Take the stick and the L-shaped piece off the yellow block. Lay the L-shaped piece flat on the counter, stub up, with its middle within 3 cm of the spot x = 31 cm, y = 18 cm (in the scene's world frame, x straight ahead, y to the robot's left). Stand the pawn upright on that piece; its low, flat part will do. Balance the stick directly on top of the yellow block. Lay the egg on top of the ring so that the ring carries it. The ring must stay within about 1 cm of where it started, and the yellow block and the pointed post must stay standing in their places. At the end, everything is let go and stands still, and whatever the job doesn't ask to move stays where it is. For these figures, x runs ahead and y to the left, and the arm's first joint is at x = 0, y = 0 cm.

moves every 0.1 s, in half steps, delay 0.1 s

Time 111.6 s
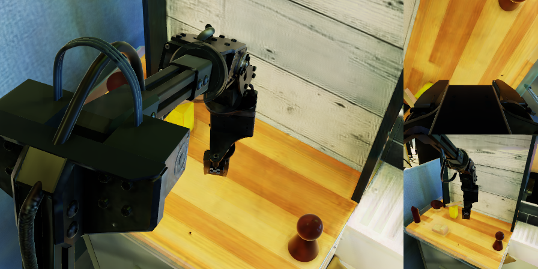C553 R510641346503600509515491598050

R603508423490512503500
R586508435492510501500
R575506446494510501500
R552512461496506500500
R539516472
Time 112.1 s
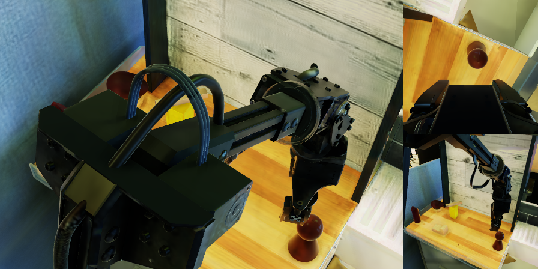C553 R529642332501600503522497598050

R520522482
R505528487496500500500
R499520492
R500510496
R500502496
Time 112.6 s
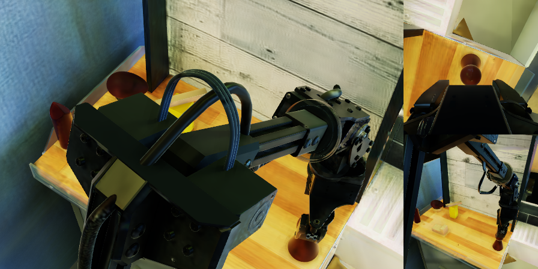C553 R533646330501600502524498597050

hold
R500502496
R500502496
hold
hold
hold
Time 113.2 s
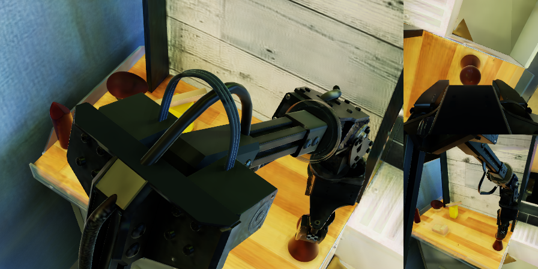C553 R533646330501600502523498597050

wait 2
R500514500
R500526500
R500530496
R500526496
R498520498
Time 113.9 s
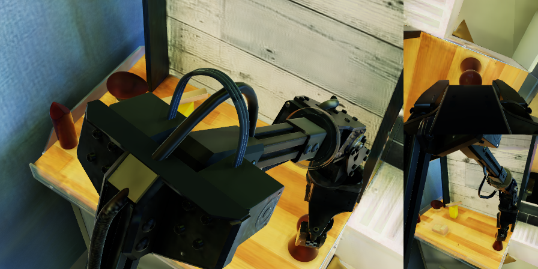C553 R533650330502600502523498597050

R500518498500502502500
R500518498
R498520498
R498516498
R498512500
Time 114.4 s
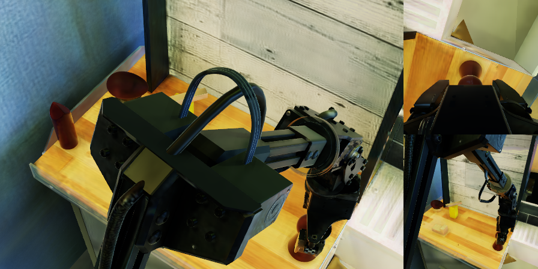C553 R533654329502600502522498597050

R498506500500504502500
R498504500502504502471
R498504500500502502471
R498502500500502502484
R498500500500502502492
